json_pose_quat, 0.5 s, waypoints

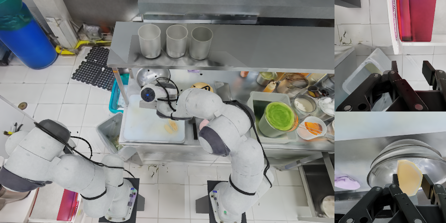R 599 140 183, 63 0 -78, 8 100 6, 41. L 168 620 6, 0 0 -100, 0 100 0, 43. Camera -97 39 1218, 46 1 -89, 3 -100 1
{"right": {"position": [0.599, 0.140, 0.183], "rotation": [0.333, 0.045, 0.942, 0.014], "gripper": 0.041}, "left": {"position": [0.168, 0.620, 0.006], "rotation": [0.001, -0.001, -1.000, 0.001], "gripper": 0.043}}

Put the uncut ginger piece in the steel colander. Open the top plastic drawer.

{"right": {"position": [0.703, 0.146, 0.137], "rotation": [0.352, -0.064, 0.934, 0.022], "gripper": 0.000}, "left": {"gripper": 0.044}}
